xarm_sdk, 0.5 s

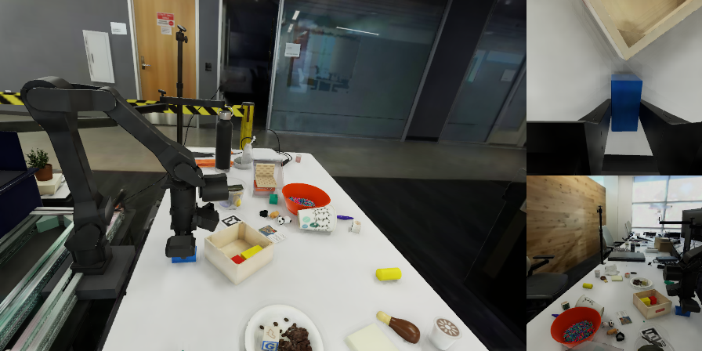R 201 34 28, 0 0 -100, 4 -100 0, 27. Camera 276 -506 499, 18 89 -41, 98 -15 11
arm.set_servo_cartesian([200.6, 34.1, 28.4, 179.8, 0.0, 2.2])
arm.set_gripper_position(262)

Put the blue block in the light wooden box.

arm.set_servo_cartesian([212.9, 36.5, 123.3, 180.9, -0.9, -6.3])
arm.set_gripper_position(186)
